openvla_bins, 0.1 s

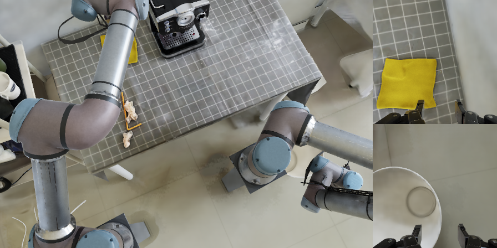R 638 254 1581, -5 10 99, 21 97 -8, 55. L -286 -421 1236, -2 16 99, -18 -97 16, 48. Camera 1983, 0 -26 -96

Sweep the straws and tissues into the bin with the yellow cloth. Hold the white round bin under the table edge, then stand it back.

128 128 128 128 128 128 159 128 128 128 128 128 128 139
